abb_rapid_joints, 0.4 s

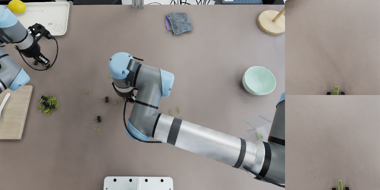R joints 26 -34 65 -80 107 115, 445 52 14, 0 0 -100, -68 -74 0, 18. L joints -54 -118 -67 -116 -124 -12, 618 442 14, 0 0 -100, -59 -81 0, 18. Camera 181 -11 785, 34 -1 -94, -1 -100 1
T_ROB_R: MoveAbsJ [25.7,-33.6,65.2,-80.0,106.6,114.6], vmax, fine, tool0;
T_ROB_R: g_MoveTo 18.3;
T_ROB_L: MoveAbsJ [-53.9,-118.2,-67.4,-116.2,-124.4,-11.7], vmax, fine, tool0;
T_ROB_L: g_MoveTo 18.2;

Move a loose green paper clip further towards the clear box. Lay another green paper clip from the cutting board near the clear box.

T_ROB_R: MoveAbsJ [25.7,-33.8,65.5,-80.1,106.6,114.6], vmax, fine, tool0;
T_ROB_R: g_MoveTo 17.6;
T_ROB_L: MoveAbsJ [-53.9,-118.1,-67.5,-116.1,-124.4,-11.7], vmax, fine, tool0;
T_ROB_L: g_MoveTo 17.6;
